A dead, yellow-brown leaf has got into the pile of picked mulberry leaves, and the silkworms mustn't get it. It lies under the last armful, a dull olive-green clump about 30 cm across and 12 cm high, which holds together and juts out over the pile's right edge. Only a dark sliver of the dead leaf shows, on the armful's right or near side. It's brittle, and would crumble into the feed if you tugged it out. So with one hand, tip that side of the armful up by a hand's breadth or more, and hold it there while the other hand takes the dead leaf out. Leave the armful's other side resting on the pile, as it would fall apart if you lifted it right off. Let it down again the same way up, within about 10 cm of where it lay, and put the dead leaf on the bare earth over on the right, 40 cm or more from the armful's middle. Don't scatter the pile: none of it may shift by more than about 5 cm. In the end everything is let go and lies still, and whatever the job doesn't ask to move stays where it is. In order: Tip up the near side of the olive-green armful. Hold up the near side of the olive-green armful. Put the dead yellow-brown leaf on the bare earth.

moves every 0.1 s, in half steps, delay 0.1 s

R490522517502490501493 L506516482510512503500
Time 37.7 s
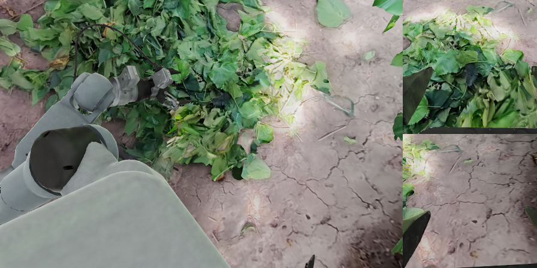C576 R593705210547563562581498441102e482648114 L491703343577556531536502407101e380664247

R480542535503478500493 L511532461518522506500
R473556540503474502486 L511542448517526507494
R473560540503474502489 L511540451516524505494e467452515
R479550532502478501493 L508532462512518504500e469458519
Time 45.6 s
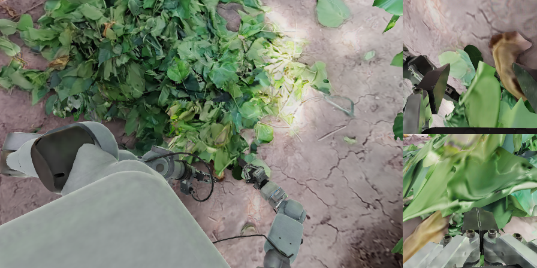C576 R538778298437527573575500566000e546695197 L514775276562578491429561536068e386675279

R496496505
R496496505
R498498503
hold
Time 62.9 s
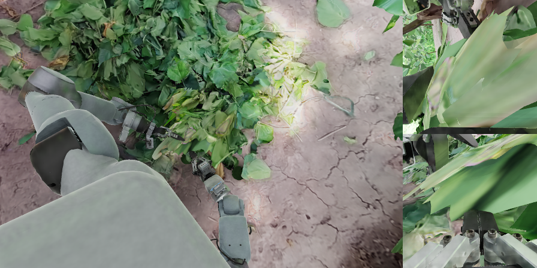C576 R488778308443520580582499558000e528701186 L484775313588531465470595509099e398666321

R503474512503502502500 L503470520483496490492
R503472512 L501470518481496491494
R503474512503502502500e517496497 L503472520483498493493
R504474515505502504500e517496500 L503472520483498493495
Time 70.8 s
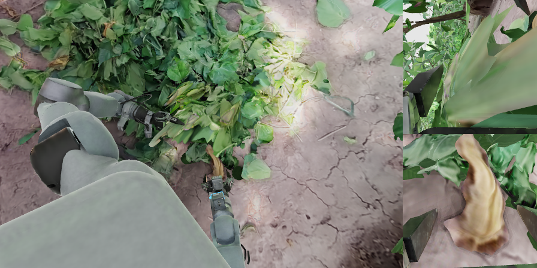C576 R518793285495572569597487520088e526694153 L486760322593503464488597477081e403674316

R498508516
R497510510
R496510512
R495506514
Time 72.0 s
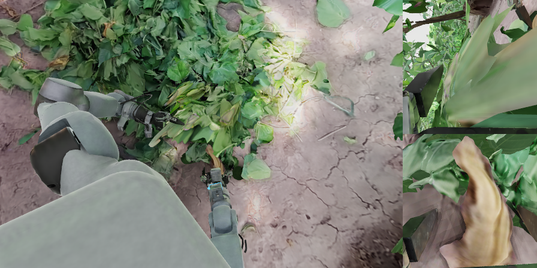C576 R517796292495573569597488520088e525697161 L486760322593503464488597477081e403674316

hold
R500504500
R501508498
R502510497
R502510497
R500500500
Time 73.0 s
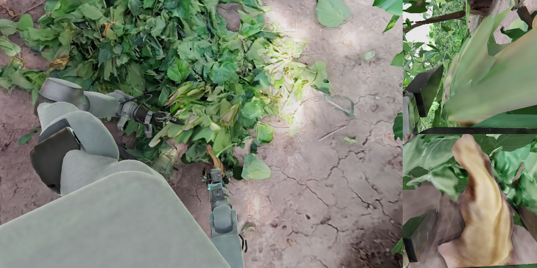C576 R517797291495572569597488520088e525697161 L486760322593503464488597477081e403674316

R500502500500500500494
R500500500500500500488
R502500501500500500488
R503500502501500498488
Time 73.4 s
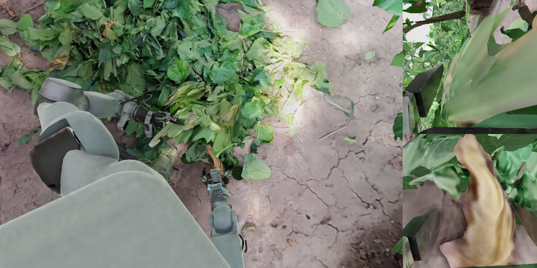C576 R517797291494573569597488521081e525697161 L486760322593503464488597477081e403674316

R507498500501502498488
R511496498501502498488
R513496499501502498488
R513496499501502498488
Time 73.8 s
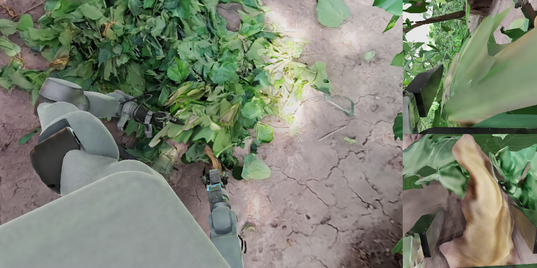C576 R516796291494572569597488521072e525697160 L486760322593503464488597477081e403674316

R511498498501502498494
R508500499500502500494e500502507
R512476487500500500494e507492478
R518452476500500500504
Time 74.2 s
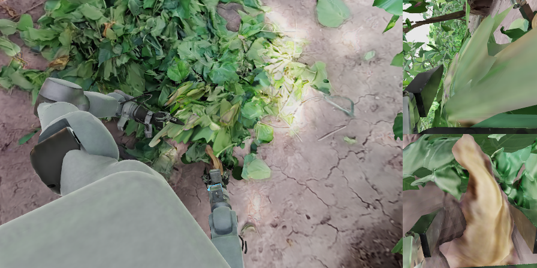C576 R517795290495572569597488520072e525696159 L486760322593503464488597477081e403674316

R530454460
R535466452
R539480444
R539482444
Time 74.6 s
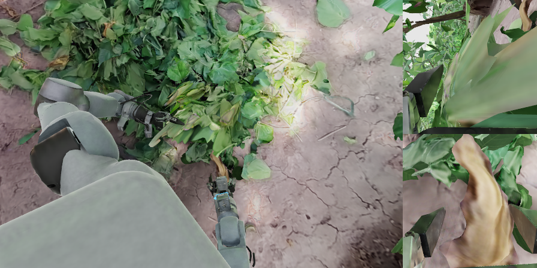C576 R523789282495572569597488520072e529691150 L486760322593503464488597477081e403674316

R539480444
R542482439
R530486460
R526486462
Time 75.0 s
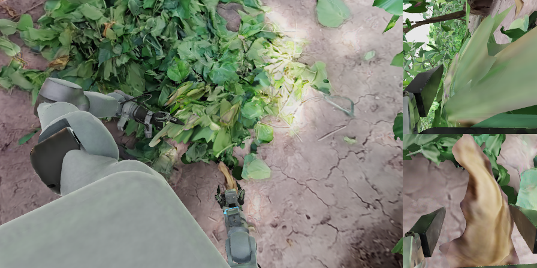C576 R531786270495572569597488520072e533685140 L486760322593503464488597477081e403674316

R526484462
R530490455e504474468
R523490465e499480474
R516490475
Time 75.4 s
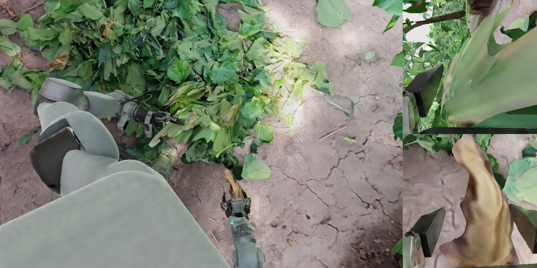C576 R535783263495572569597488520072e535680135 L486760322593503464488597477081e403674316

R517492477
R512492484
R511496485
R508496489
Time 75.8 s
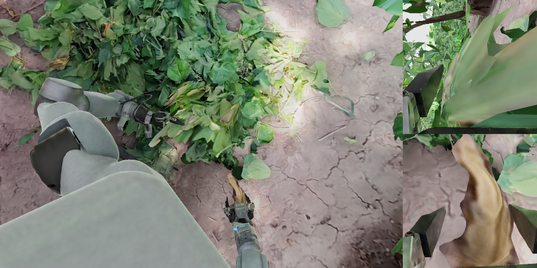C576 R538782259495572569597488520072e536677132 L486760322593503464488597477081e403674316

R508496489
R509496487
R509496487
R507496490
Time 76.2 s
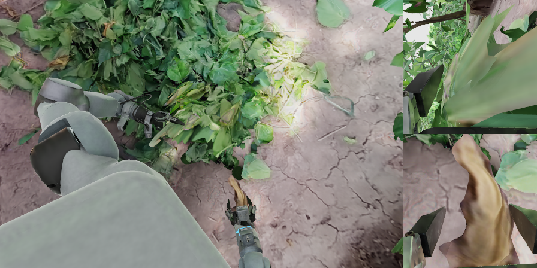C576 R540782256495572569597488520072e536676130 L486760322593503464488597477081e403674316

R502498497
R503498500
R502498501
hold
R519500477496500499500 L497518490510500500506
R535502456488500499500 L494534481523500499506
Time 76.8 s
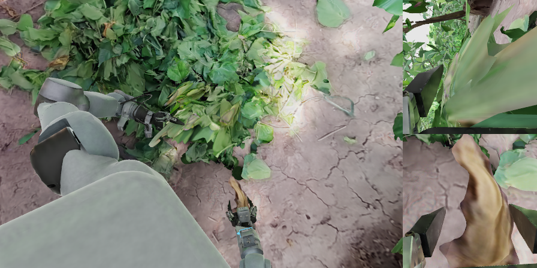C576 R540781255495572569597488520072e537674129 L485760322593504464488597478082e403674316

R548506441484500498500 L493540475525502503511
R546504444487500501500 L491536479522502507507
R536504454490500500500 L496522485516502505505
R537504453488500499500 L496520485517502507506
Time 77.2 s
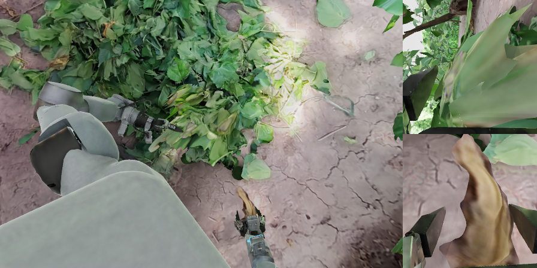C576 R549782245495578562597490521072e542669126 L484768317592512464485599494092e402675314

R539504447486500502500 L498526486520502510505
R539502454488500499500 L498518486515502506500
R540504455488500499500e507482490 L499518487514502508500
R539504450487500501500e508480489 L497526488517502515500
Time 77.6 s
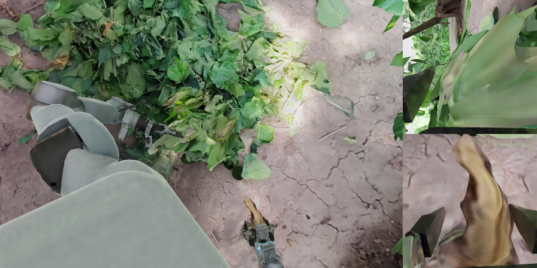C576 R556783235494583555597492522072e545664124 L484773314591522465479598506097e398672314

R541504454488500499500 L498520489513502512500
R541508451488500499500 L501518486515504511500
R542510446486500499500 L499524487518504516500
R540508455488502499500 L499516492513504512500
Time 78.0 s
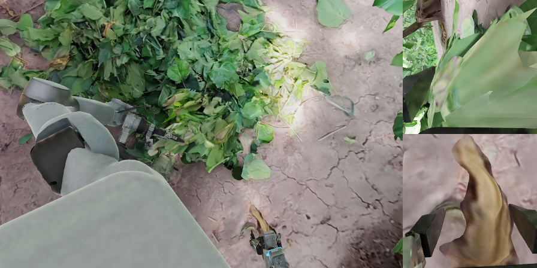C576 R563784226494588548597494524072e547661123 L483779312587536466469593518097e395669314

R531512468493502500500 L500516490512504511500
R523520472 L499526492517504515500
R518516479 L500514493512504511500
R514520481 L500508493510504510500
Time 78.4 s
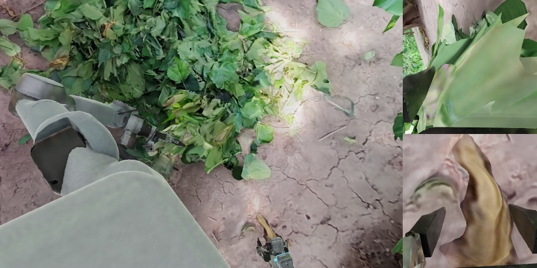C576 R568787219494590544597495523072e549659122 L483784310582547469460587528097e392665316

R512522487 L498514496513504512500
R511526485 L498512493512506511500
R504518491 L500504493505504506500
R501514491
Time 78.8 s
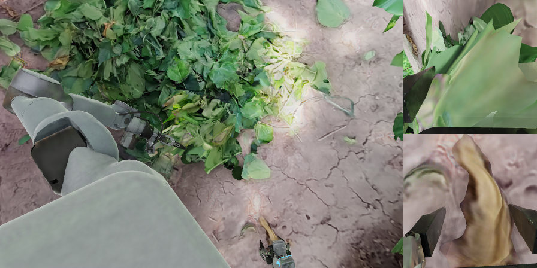C576 R571790217495590543597495523072e549660123 L482787309577556470455582536097e391662317

R502514494
R502514494
R502514494
R502514494
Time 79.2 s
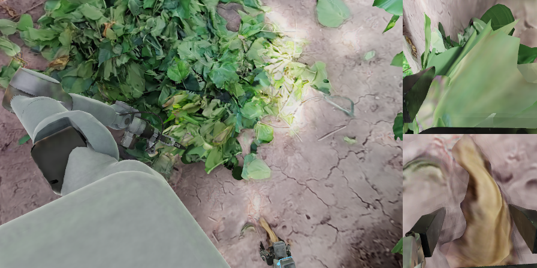C576 R572792215495590543597495523072e549661124 L482787309577556470454581536097e391662317

R501514496
R501510496
R498506499
R497502500
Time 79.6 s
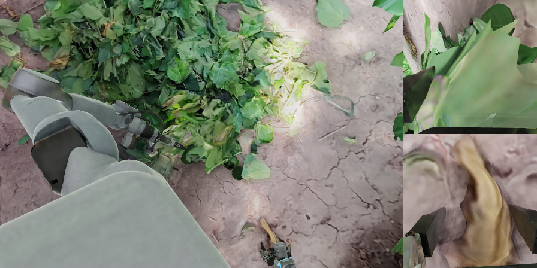C576 R573794214495590543597495523072e549662124 L482786309577556470454581536097e391662317

R496502502
R497502500
R497502500
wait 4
R498502499498500499514 L486502505504500505500
R500504500498500499505 L475504511505500511500
R499502502500500500528 L466504512503500512500
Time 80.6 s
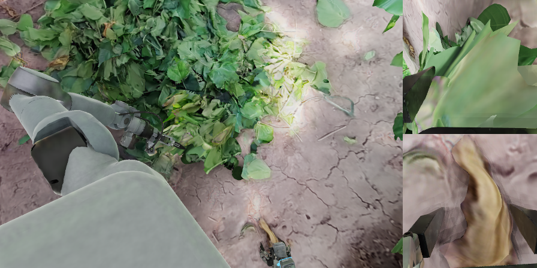C576 R573795214495590543597495523076e549663125 L480787310575559471452579537097e390660318

R500500503500500500523 L469502512505500511500
R501500498500500500518 L467500511503500510500
R501500498500500500505 L466496512
R501480491 L464492516500500503500
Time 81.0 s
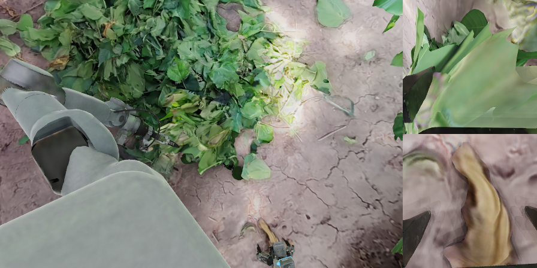C576 R572795215495590543597495523101e549662124 L474787312571565472447575539097e388655320

R502460484 L460492518
R508434479 L461476519
R508420479 L464462516
R504420481 L465434514
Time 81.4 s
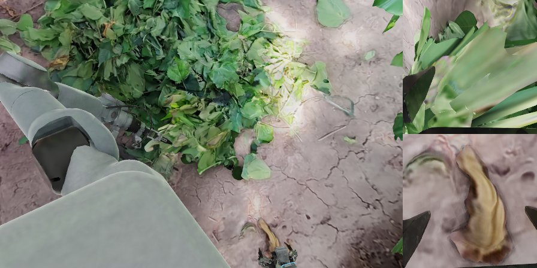C576 R573786211494590543597496523102e551654121 L466784315570566473445574539097e387649323

R500426483 L465414511
R501442486 L470422508
R503454490 L478438499
R502474497 L489468495
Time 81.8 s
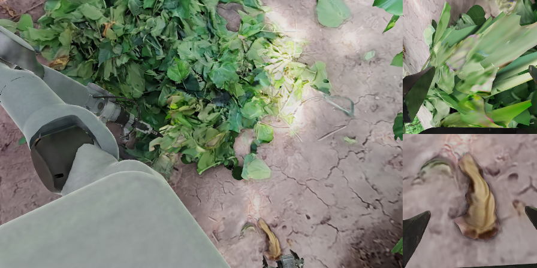C576 R573773207494590543597495523102e555641116 L459769319570566473445574539097e387634330

R502490501 L498490496
R500498503 L502498497
hold
hold
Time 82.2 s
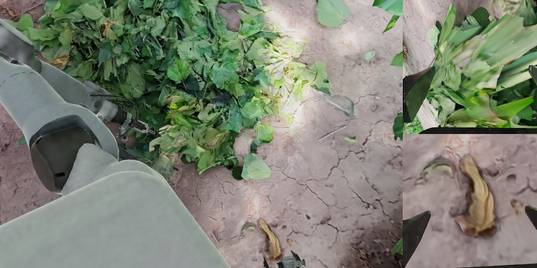C576 R573772207494590543597495523102e556638116 L458767318570566473446574539097e388630332

hold
hold
hold
hold
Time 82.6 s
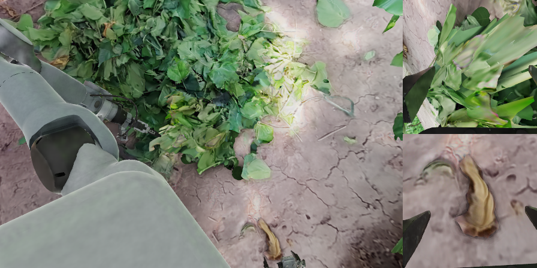C576 R573771207494590543597495523102e556638116 L458767318570566473446574539097e388630332

hold
hold
hold
hold
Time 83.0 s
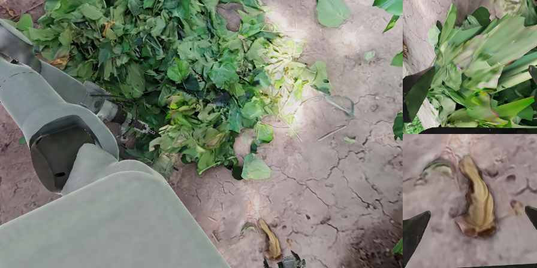C576 R573771207494590543597495523102e556638116 L458767318570566473446574539097e388630332

hold
hold
hold
hold
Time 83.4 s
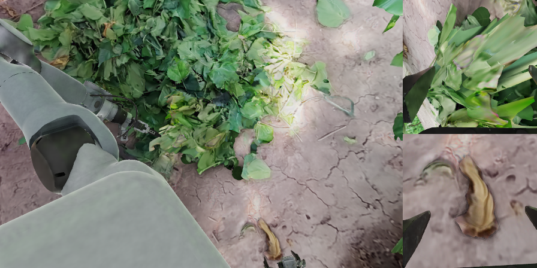C576 R573771207494590543597495523102e556638116 L458767318570566473446574539097e388630332

done
